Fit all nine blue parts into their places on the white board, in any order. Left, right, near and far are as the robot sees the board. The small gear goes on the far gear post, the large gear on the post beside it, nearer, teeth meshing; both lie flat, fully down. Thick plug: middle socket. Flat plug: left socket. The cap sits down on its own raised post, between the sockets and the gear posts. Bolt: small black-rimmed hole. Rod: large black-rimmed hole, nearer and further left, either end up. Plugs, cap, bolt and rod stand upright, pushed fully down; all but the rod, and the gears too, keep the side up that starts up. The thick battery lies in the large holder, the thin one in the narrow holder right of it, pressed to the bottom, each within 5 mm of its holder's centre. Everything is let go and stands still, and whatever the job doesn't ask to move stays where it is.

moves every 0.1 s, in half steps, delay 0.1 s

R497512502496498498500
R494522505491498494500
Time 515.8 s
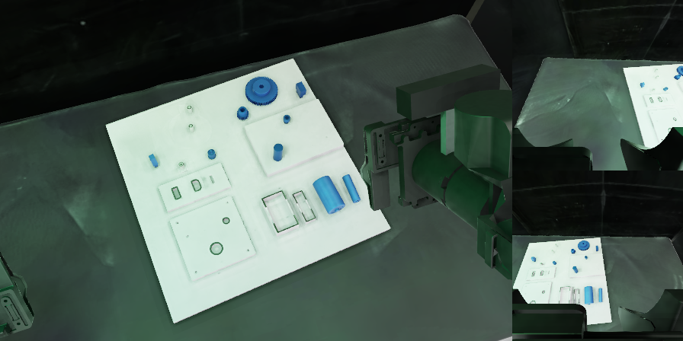C565 R541637315474563574595502531074 L421639275476565572595500533073

R489546508480496490478
R481572511468494484478
R475594513460492480492
R476600515459492478509
R478596517460492480500
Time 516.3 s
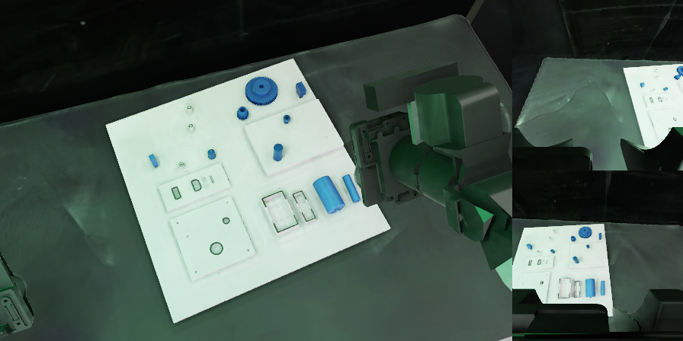C565 R537648317477577559594500535051 L421639275476565572595500533073

R478592517462492479500
R476590515462492479500
R478588514465492479500
R487564510475494486500
R492556506479494488500
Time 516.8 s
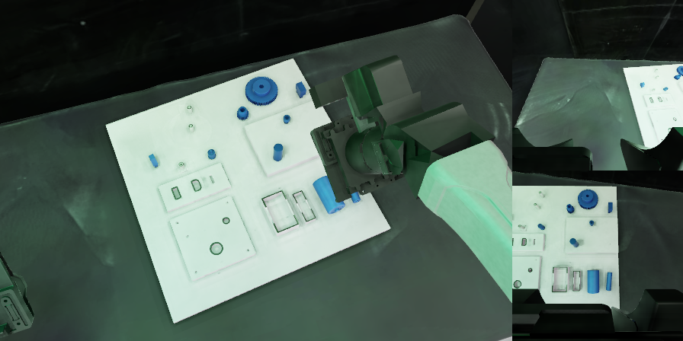C565 R533664319485592537592499540051 L421639275476565572595500533073

R494550502480496487500
R492550503482496489500
R494554499483496490500
R499548498487498492500
R499542498490498493500
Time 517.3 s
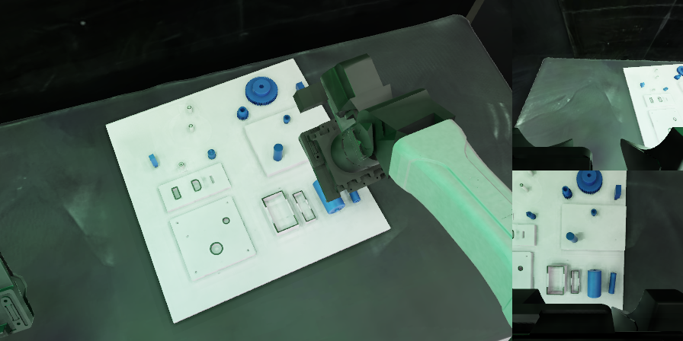C565 R532671320489595529591498542051 L421639275476565572595500533073

R499540498491498494500
R499538498491498494500
R499540496491498494500
R499542496491498494500
R499544496491498494500
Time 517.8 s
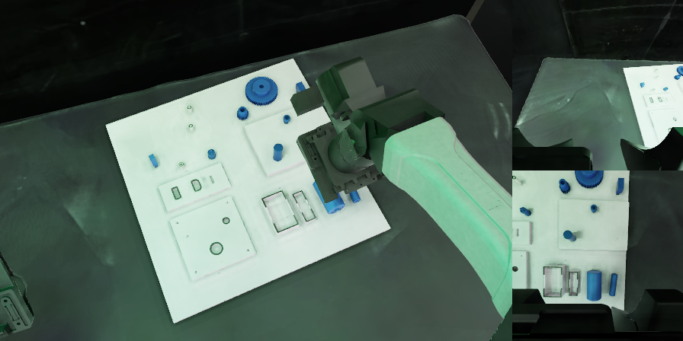C565 R531673321489595528591498542051 L421639275476565572595500533073

R501542492488498494500
R502538489488500494500
R502532489491500494500
R502530489491500494500
R502530489491498494500
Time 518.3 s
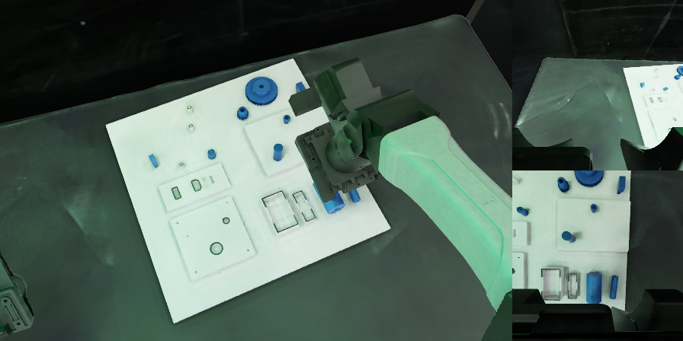C565 R531675321490596528591498542051 L421639275476565572595500533073

R503528488491498494500
R502528489491500494500
R502528489491500494500
R502528489491500494500
R502528489491500494500
R503528490492500496500
R504528489491500494500
R503530488491500494500
R503528488491500494500
R504528489491500494500
R504528489491500494500
R503528488491500494500
R503530488491500494500
R504528489491500494500
R503528488491500494500
R502528489492500496500
R503528488491500494500
R503530488491500494500
R503528488491500494500
R503528488491500494500
R501542494491500494500
R498554501488500494500
R499554498488500494500
R499556498488500494500
R498546504492500496500
R497546502491500494500
R498546501491500494500
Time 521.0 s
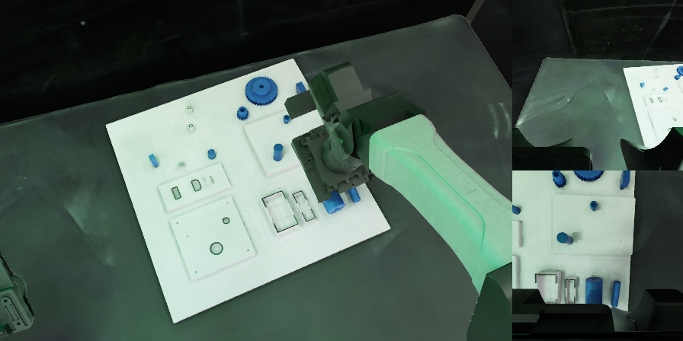C565 R531681323491596525591498542051 L421639275476565572595500533073

R498540501492500496500
R498536504494500495500
R498536504494500495500
R498540504494500495500
R498534501494500495500
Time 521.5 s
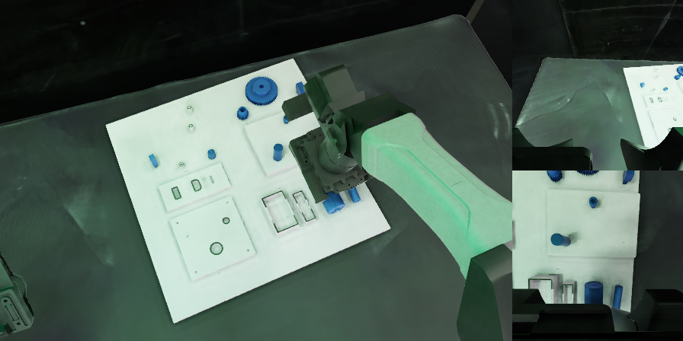C565 R530684324492597524591498542051 L421639275476565572595500533073

R499528498495500496500
R499524498495500496500
R500522497495500496500
R499524496495500496500
R499524496495500496500
R499522496495500496500
R501524494493500498500
R501524494493500498500
R501524494493500498500
R499524496493500498500
R499524496493500498500
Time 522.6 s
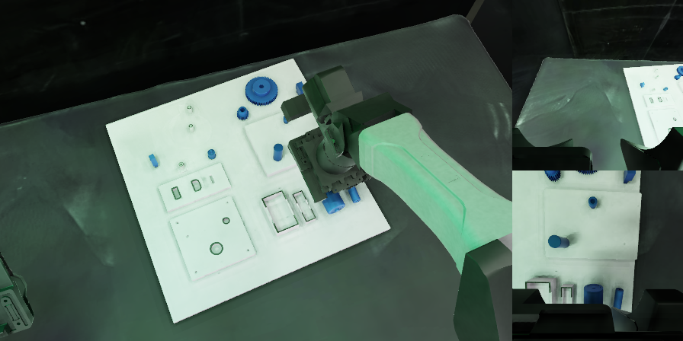C565 R530685324492597524591497542051 L421639275476565572595500533073

R499520496495500496500
R499516496
R499514496
R500514497
R499514496
R499514496
R499514496
R500514497
R500514497
R499514496
R499514496
R499514496
R499514496
R499514496
R500514497
R500510497
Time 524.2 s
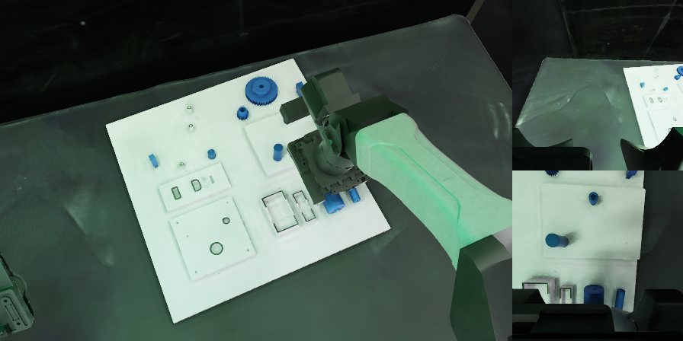C565 R530687324493597522590497543051 L421639275476565572595500533073

R502506499
hold
hold
R500502500
R500500503
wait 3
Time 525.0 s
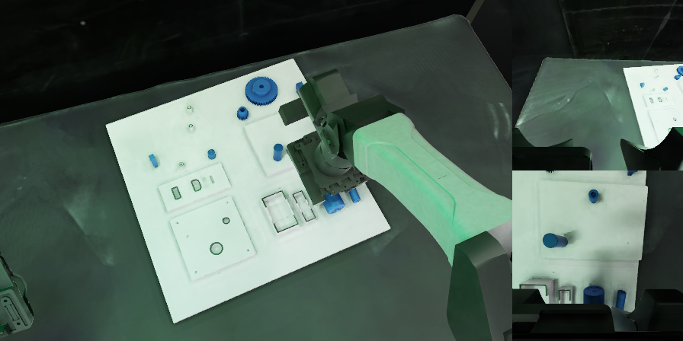C565 R530687324493597522590497543051 L421639275476565572595500533073

hold
hold
hold
hold
R502500499500498500460
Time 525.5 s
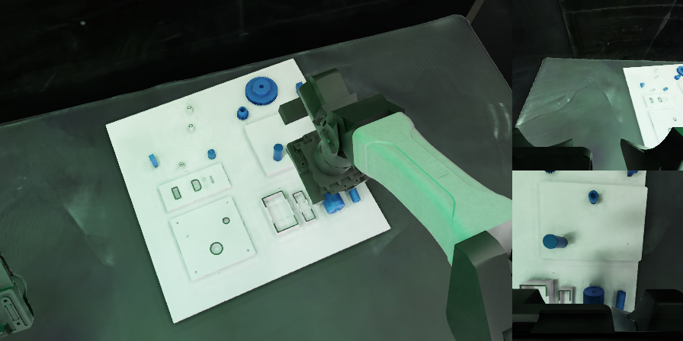C565 R530687324493597522590497543051 L421639275476565572595500533073

R502500499500500500460
R502500499500500500464
R502500499500498500473
R502500499500498500473
R502500499500500500473
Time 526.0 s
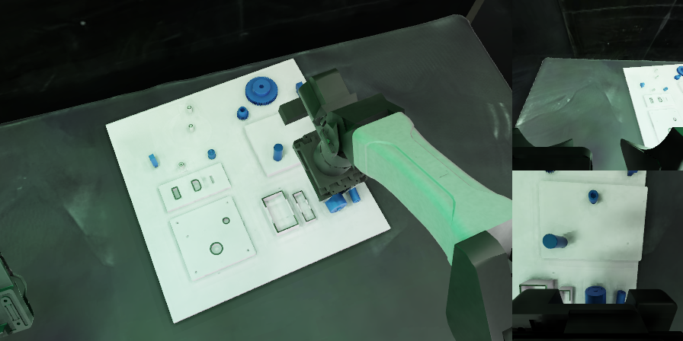C565 R530687324493597521590497543028 L421639275476565572595500533073

R498484501504500502490
R498466504508500504490
R498440507514498505490
R496414508519498509490
R472404499518500507490
R447400489515500506490
R447422489512500506490
R443446480506504505490
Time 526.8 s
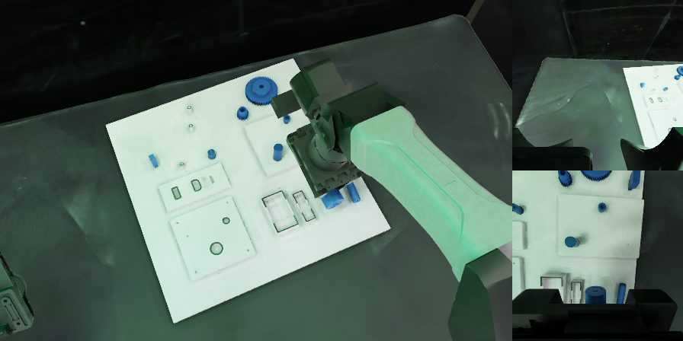C565 R525678323493597523590496544028 L421639275476565572595500533073

R445462473498506501490
R445468476497508500490
R456484488500506503490
R466508488494506499490
R475516486492506496490
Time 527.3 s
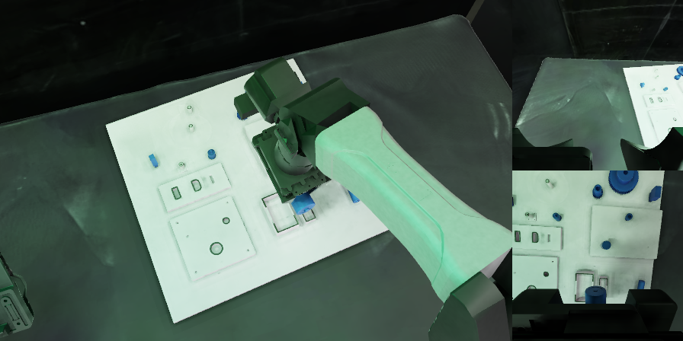C565 R514672317493597521590497544028 L421639275476565572595500533073

R478516491493506498490
R481516491496504498490
R486514495
R490514497496504498490
R493514498
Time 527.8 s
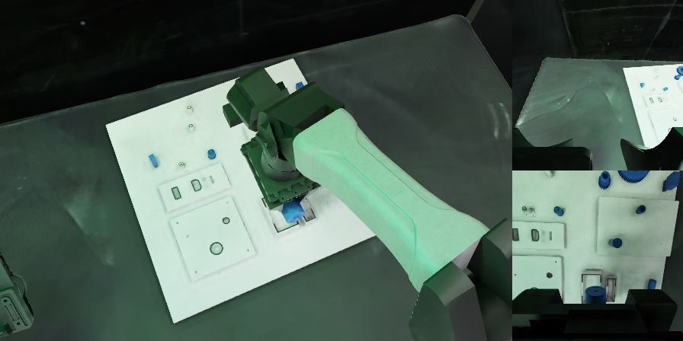C565 R511676316496598518590496543028 L421639275476565572595500533073

R494516499
R496516498497502500490
R498518497
R498516497
R499512498
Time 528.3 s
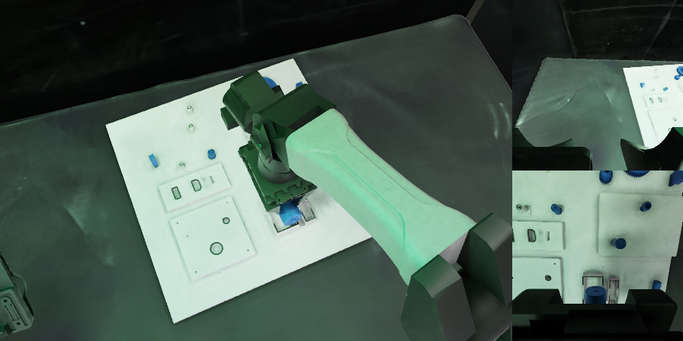C565 R510678316497599516591496542028 L421639275476565572595500533073

R501510494
R501510494
R501510494
R501508494
R501510494
R501510494
R501510494
R502510493
R502508493
R502508493
R502508493
R502508493
R502508493
R502508493
R501506494
hold
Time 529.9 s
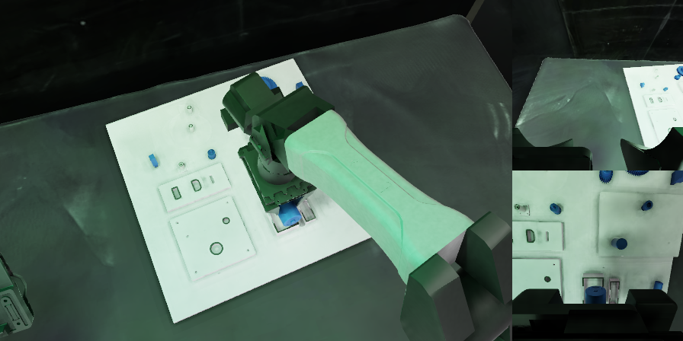C565 R510679316497599516591496541028 L421639275476565572595500533073

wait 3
R499506498497500500490
R496512495496500501490
R495516496493500500490
R496518495493500500490
R496516495
R495512496496500501490
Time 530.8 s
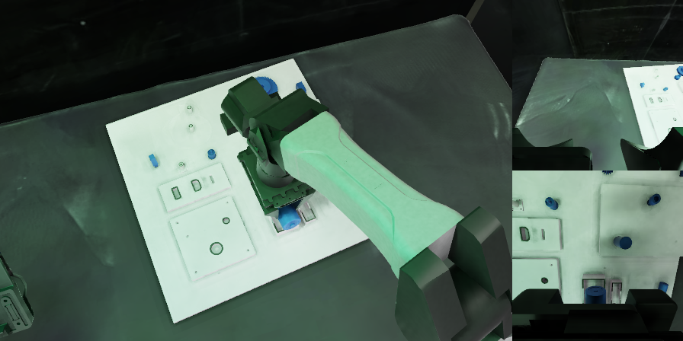C565 R510682315498599513591496541028 L421639275476565572595500533073

R498512497
R498516497494500499490
R499516496494500499490
R499520496493498498490
R500500500500500500490
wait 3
R498500501
R496500505501500502490
R495498506504500502490
R493496510
R491496512505500504490
R490496513506500505490
R488496514508500507490
R500500500500500500490
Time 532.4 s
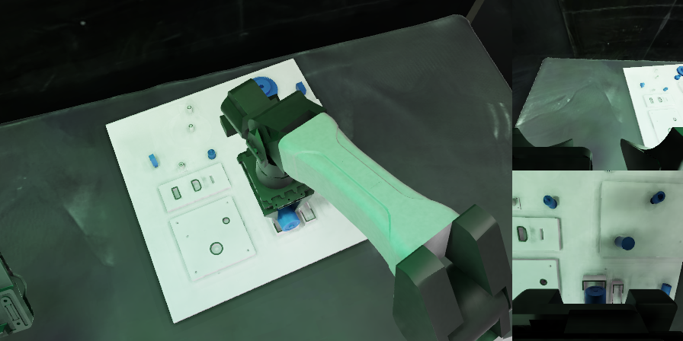C565 R509683315498599513591497541028 L421639275476565572595500533073

R500500500500500500490
hold
hold
hold
R499504498
R499508496504500502490
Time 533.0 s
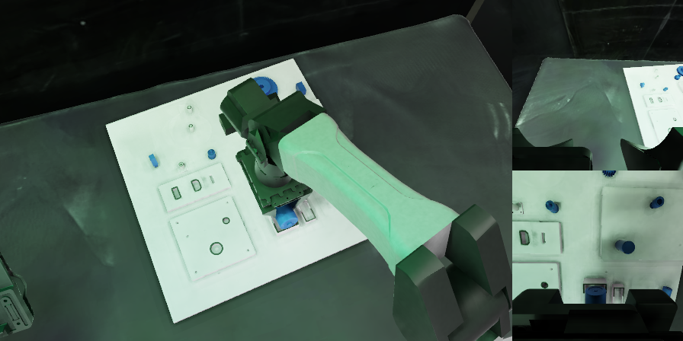C565 R509683316497599514591497541028 L421639275476565572595500533073

R501512494
R503506490506498501490
R503496490507498502490
R503500488507498502490
R504504485
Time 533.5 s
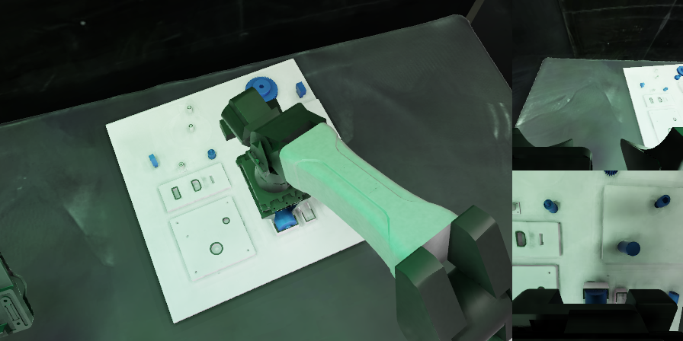C565 R508687316495598519591497541028 L421639275476565572595500533073

R500500500
R500500500500500500490
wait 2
R500500500500500500514
R500500500500500500510
R500500500500500500509
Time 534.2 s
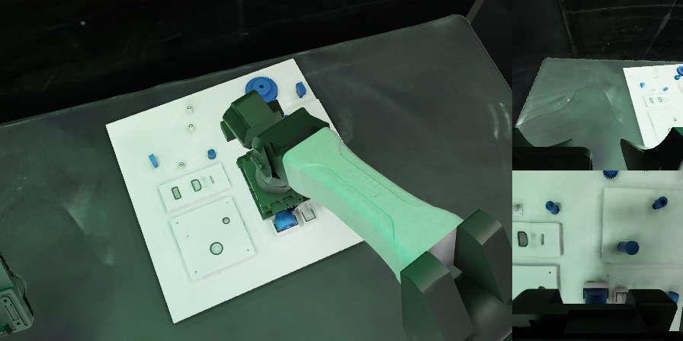C565 R510686317496598521591495541038 L421639275476565572595500533073

R500500500500500500500
hold
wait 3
R504494502
R506488501
R503486500501500502500
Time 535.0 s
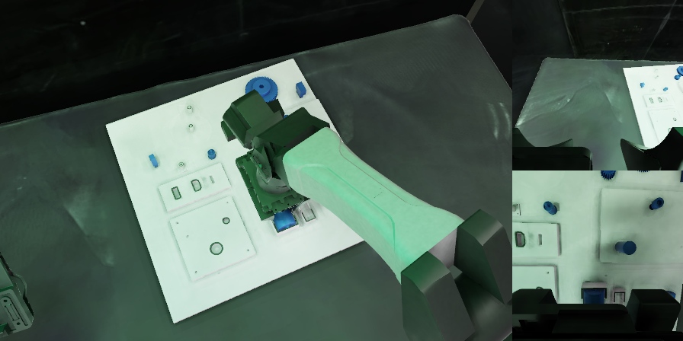C565 R509686316496598521591495541037 L421639275476565572595500533073

R502480503
R502474503505500504500
R501472504505500504500
R501466504506500505500
R501460504508500507500
R501458504508500507500
R501454504509500506500
R501448504510500507500
R501446504510500507500
R501442504512500509500
R501440504512500509500
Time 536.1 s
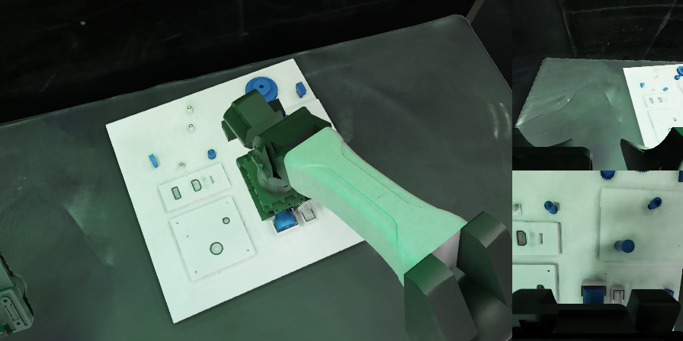C565 R509685316495598521591495541037 L421639275476565572595500533073

R501444504512500509500
R502444503510500507500
R502444503510500507500
R502446503510500507500
R501444504512500509470
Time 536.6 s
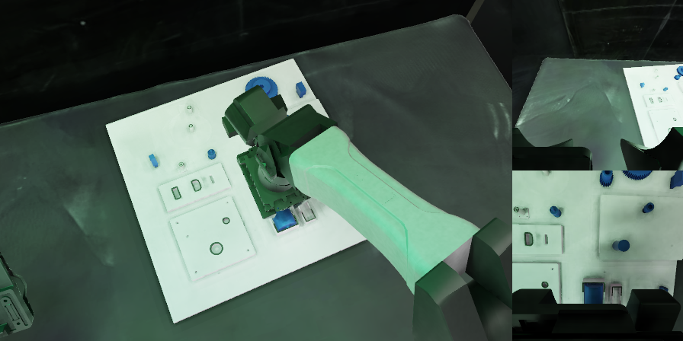C565 R509682316494597523591496541037 L421639275476565572595500533073

R501440504513500510470
R501444504512500509484
R502454503509500506506
R502466503506500505506
R502474503505500504505
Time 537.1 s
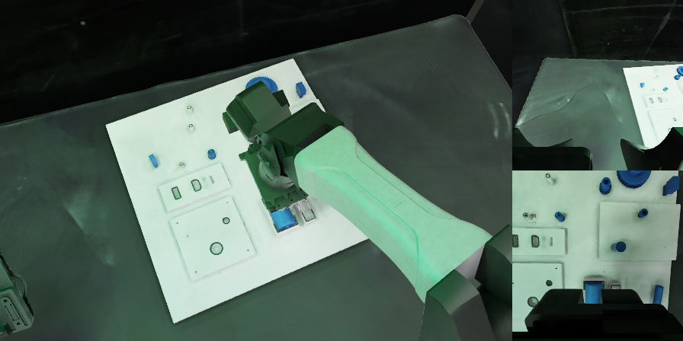C565 R509679317492597525591497541001 L421639275476565572595500533073

R502480503504500502505
R502484503504500502505
R504490502501500502505
R504496502500500500505
R504500502500500500505
R504504502499500498505
R504510502499500498505
R504514502496500498500
R504518502
R504520502496500498500
R504514502
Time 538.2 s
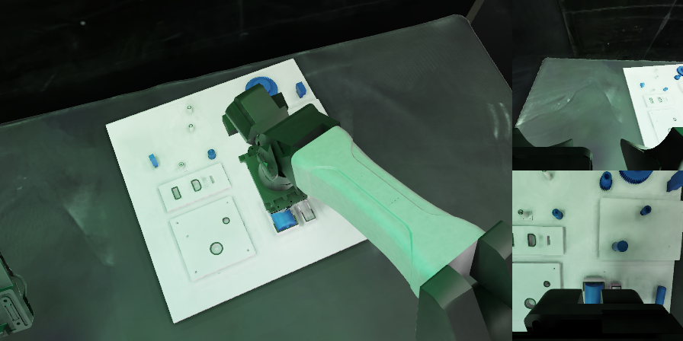C565 R509682316494597523591496541002 L421639275476565572595500533073

R503516500496500498500
R503518500
R503520500495500496500
R503524500495500496500
R504530502495500496500
R500500500500500500500
hold
R500500500
R500498500
hold
R498482501504500502500
R498466504506500505500
R499444506512500509500
R499422506516500511500
R528422511516502511532
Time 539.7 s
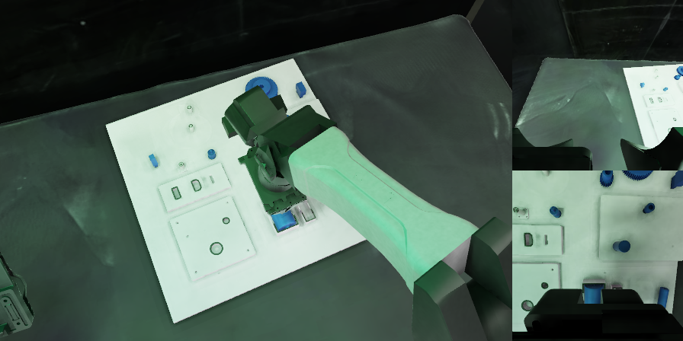C565 R509682316494597523591496541002 L421639275475565572595500533073

R559430519514506509532
R571448519509506506518
R584466522507506502500
R587474520504502502500
R588470517504500502500
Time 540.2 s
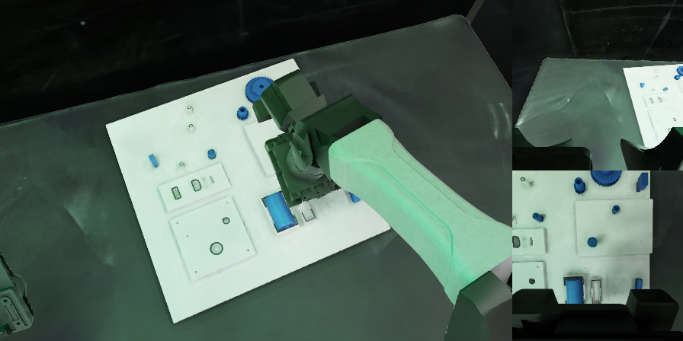C565 R520677319494597525593497536035 L421639275475565572595500533073

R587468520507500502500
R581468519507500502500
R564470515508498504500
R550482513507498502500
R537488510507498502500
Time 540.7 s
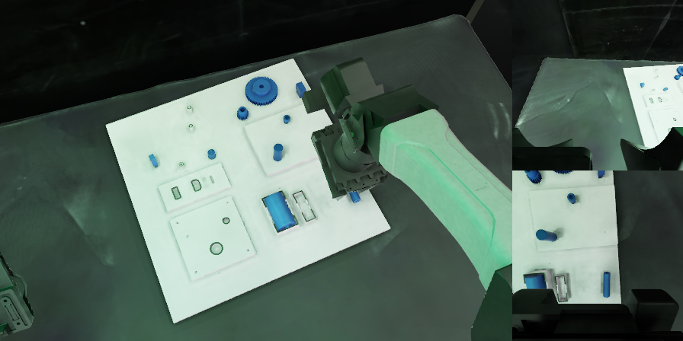C565 R536678322496597523595497531035 L421639275475565572595500533073

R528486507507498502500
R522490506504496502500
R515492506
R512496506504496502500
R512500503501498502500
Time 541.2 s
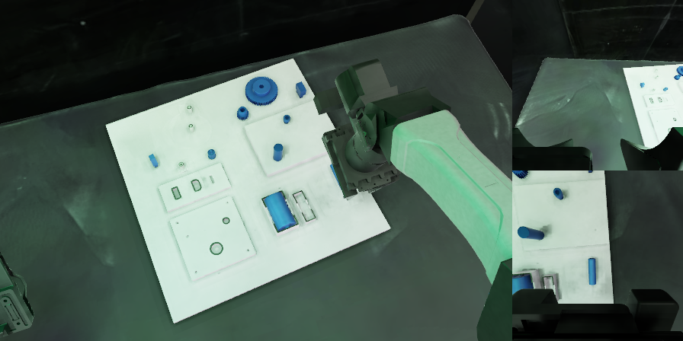C565 R540681323496597523595497532035 L421639275475565572595500533073

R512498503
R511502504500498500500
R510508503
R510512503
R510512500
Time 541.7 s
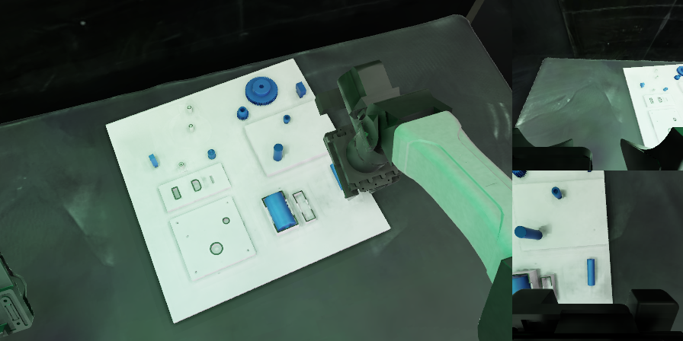C565 R540682323495597523595497532035 L421639275475565572595500533073

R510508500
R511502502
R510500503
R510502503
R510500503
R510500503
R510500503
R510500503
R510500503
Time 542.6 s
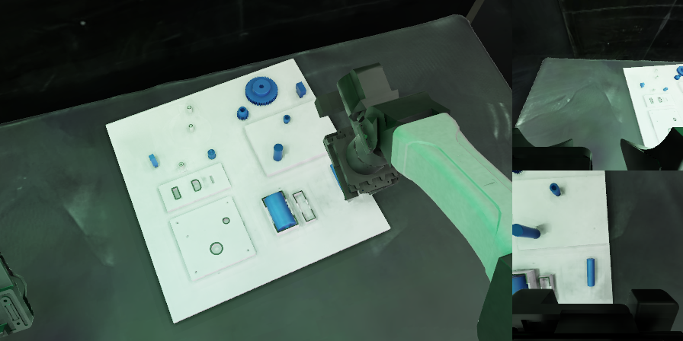C565 R541683323496597523595497532035 L421639275475565572595500533073

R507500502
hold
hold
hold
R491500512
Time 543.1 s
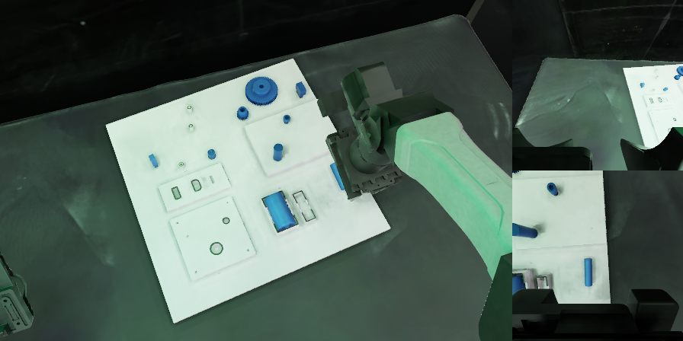C565 R542683323495597523594497533035 L421639275475565572595500533073

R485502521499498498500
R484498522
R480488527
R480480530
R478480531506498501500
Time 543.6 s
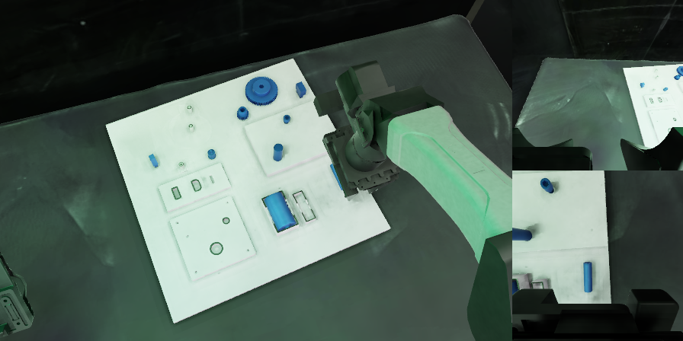C565 R541685325496598520594497533035 L421639275475565572595500533073

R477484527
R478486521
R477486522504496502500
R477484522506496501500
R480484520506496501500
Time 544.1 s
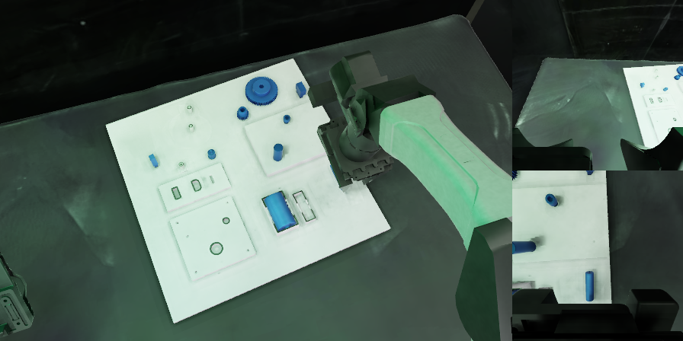C565 R539685329496598520594497534035 L421639275475565572595500533073

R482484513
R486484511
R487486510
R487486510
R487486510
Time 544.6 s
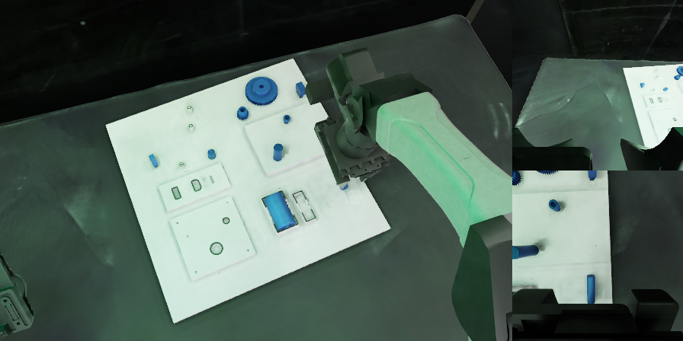C565 R538685329496598520594497534035 L421639275475565572595500533073

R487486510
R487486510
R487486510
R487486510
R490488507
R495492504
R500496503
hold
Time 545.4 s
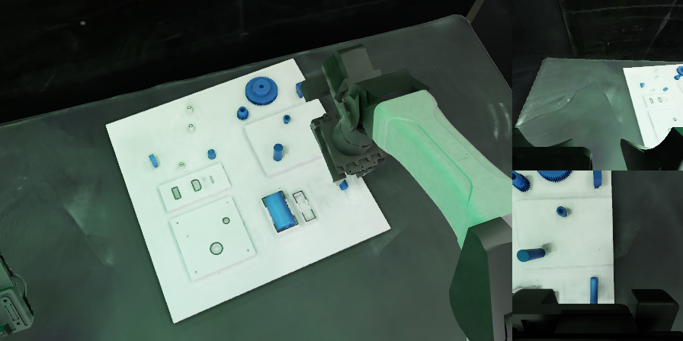C565 R537683330495598521593497536035 L421639275475565572595500533073

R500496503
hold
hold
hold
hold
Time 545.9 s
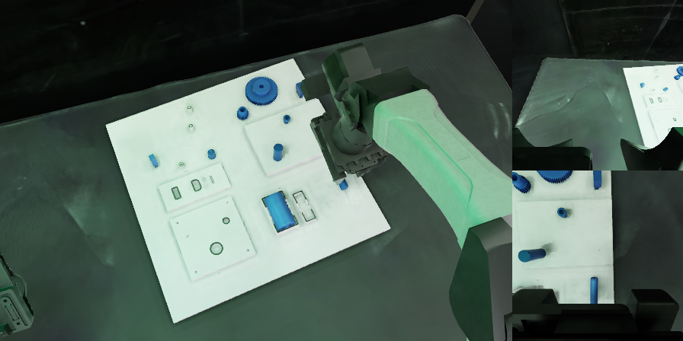C565 R536683331495597522593497536035 L421639275475565572595500533073

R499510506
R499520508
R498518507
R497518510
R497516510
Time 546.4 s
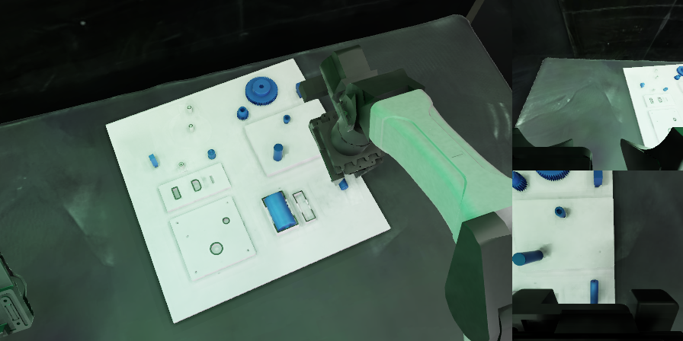C565 R536685331495598521593497536035 L421639275475565572595500533073

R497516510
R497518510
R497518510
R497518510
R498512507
